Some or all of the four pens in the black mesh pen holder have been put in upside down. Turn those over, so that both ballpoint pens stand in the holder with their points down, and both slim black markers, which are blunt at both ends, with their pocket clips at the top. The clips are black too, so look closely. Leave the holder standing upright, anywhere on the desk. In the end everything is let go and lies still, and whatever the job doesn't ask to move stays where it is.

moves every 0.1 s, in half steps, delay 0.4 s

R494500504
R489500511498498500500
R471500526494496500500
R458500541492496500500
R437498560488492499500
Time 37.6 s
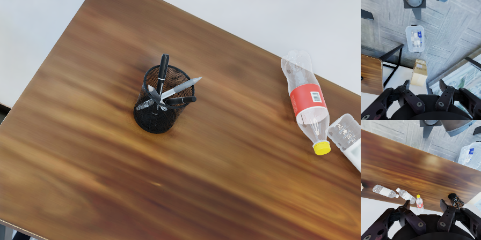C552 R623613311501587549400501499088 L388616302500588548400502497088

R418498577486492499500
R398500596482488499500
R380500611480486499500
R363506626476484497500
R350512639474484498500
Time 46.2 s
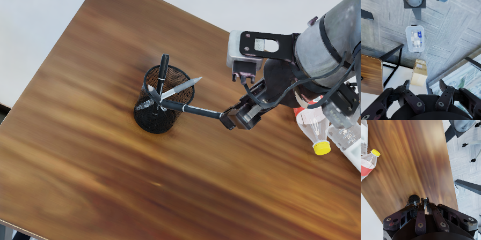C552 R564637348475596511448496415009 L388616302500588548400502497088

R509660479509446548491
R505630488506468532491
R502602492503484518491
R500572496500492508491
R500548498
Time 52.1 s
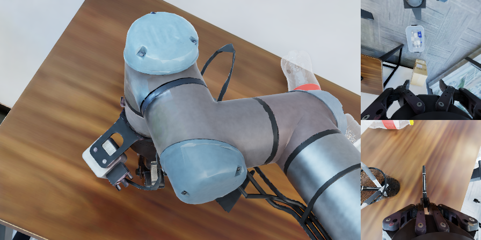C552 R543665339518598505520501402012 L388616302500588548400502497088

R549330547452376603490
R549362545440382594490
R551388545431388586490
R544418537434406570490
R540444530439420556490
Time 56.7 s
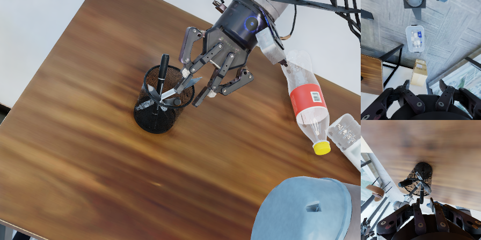C552 R554650366458565437591526467033 L388616302500588548400502497088

R500440526521532489500
R483450523535558476500
R471456520546578463500
R459470514549598445500
R453478511550614431500
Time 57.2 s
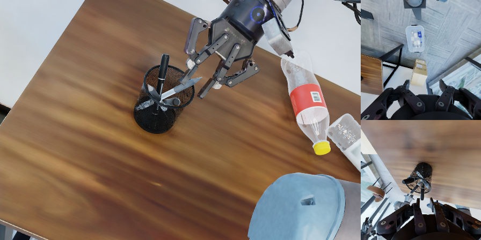C552 R554646368457567439590525465033 L388616302500588548400502497088

R446482505541624419500
R446484505533630414500
R450484503521626417500
R454484503513620419500
R464484504506600436500
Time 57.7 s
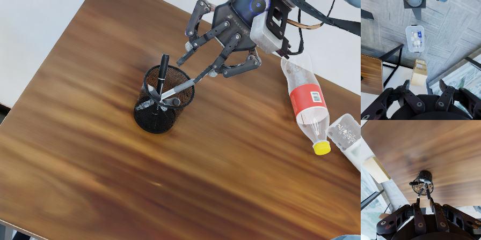C552 R550640372458587473575517436033 L388616302500588548400502497088

R472486504503576450500
R482490505502550470500
R490496503501528482500
R494498500501514490500
R496500500500506496500
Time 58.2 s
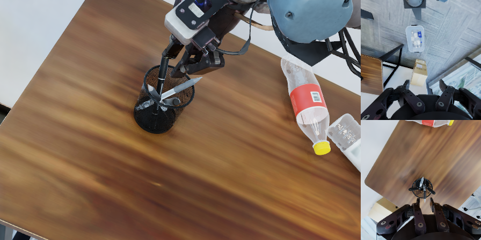C552 R543639372489599498530502405033 L388616302500588548400502497088

hold
hold
hold
hold
hold
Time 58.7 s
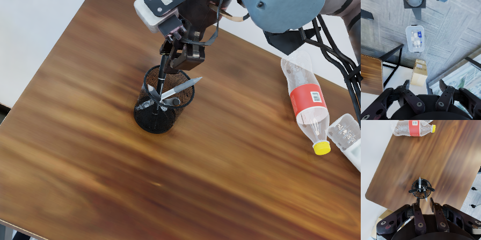C552 R542638372500600500514500401032 L388616302500588548400502497088

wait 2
R508504504500500498500
R516506507502500494500
R535516514501502490500
R551524521503502484500
R568538526503504480500
R578548531503504476500
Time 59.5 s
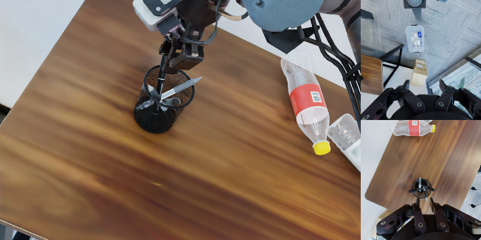C552 R542638372500600500514500401032 L388616302500588548400502497088

R580558529503504476500
R578566529503504478500
R561566522503502482500
R547562515501502488500
R531552510502500492500
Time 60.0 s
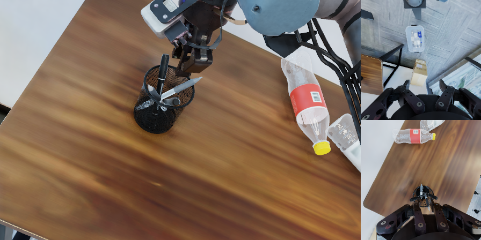C552 R549642375508600501513500401032 L388616302500588548400502497088

R520542505
R512528503
R508520502
R504512500
R504508500
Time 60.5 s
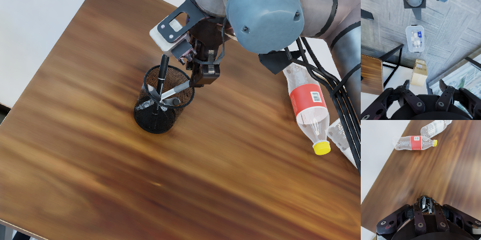C552 R557650378517599502512500401032 L388616302500588548400502497088

R502504500
hold
R502502500500502500468
R502502500500502500468
R500500500500502500468
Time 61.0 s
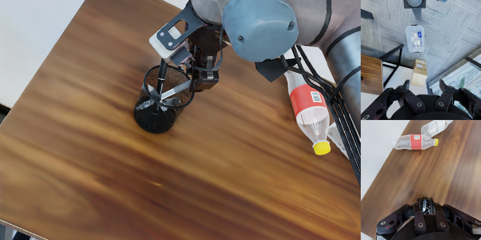C552 R558654379518598502512500401032 L388616302500588548400502497088

hold
R500498500500500500484
R500498500500500500491
R506486500500500500491
R512476501500500500491
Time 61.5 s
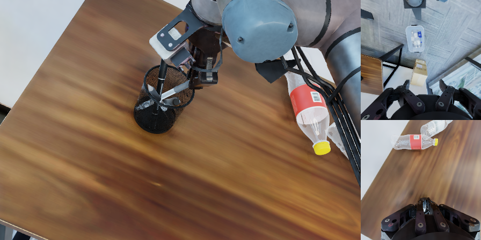C552 R559654379518598502511500401013 L388616302500588548400502497088

R530450504
R548428505
R565402508
R577382509
R579376509
R579374509
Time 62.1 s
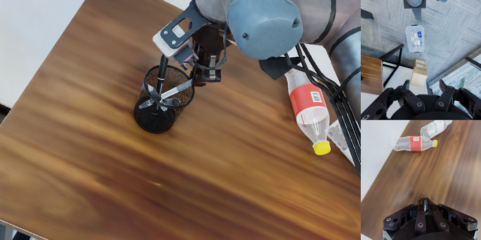C552 R560652379518598502511500401010 L388616302500588548400502497088

R566394506
R554414505
R536444502
R522466501
R512482501
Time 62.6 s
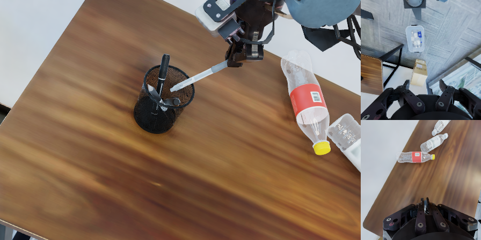C552 R571636380518598502511500401010 L388616302500588548400502497088

R506492502
R502496502
hold
hold
hold
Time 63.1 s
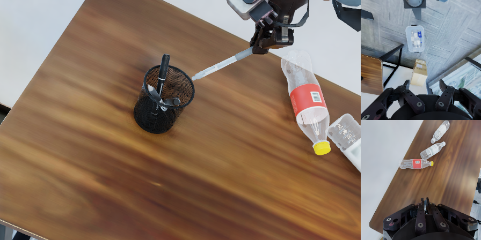C552 R576627381518598502511500401010 L388616302500588548400502497088

hold
R502502498498508508491
R504502498499518516491
R510508495500546536491
R516514495503568554491
R522542493513596575491
R526568494523616591491
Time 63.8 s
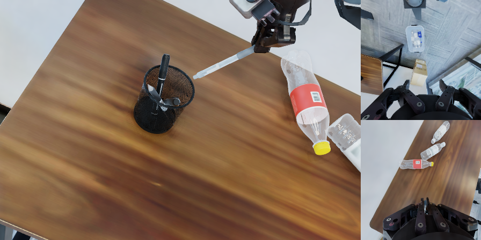C552 R577627381517599502510500401010 L388616302500588548400502497088

R530602494538626596491
R532628496548630595491
R532650494553620583491
R529662490556608571491
R521666487545582551491
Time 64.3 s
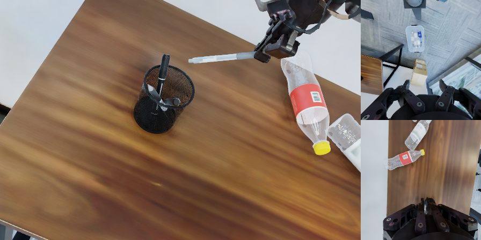C552 R579632381488599506472502404010 L388616302500588548400502497088

R515666485536560536491
R509654485523538523491
R503636486515522513491
R501610490506510508491
R500588494502506504491
